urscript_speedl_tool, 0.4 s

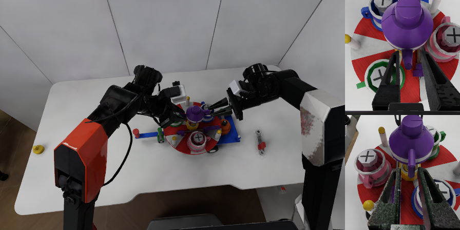R 137 512 318, -92 36 -15, -17 0 99, 18. L 27 511 300, 77 63 11, 15 -1 -99, 23. Camera 688, 0 86 51, 100 0 0

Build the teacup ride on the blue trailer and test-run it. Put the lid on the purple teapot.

speedl(in_tool([-0.001, -0.001, -0.048, 0.00, 0.00, 0.00]), a=5) # right
rq_move(207) # right
speedl(in_tool([0.001, -0.001, -0.049, 0.01, 0.00, 0.00]), a=5) # left
rq_move(194) # left
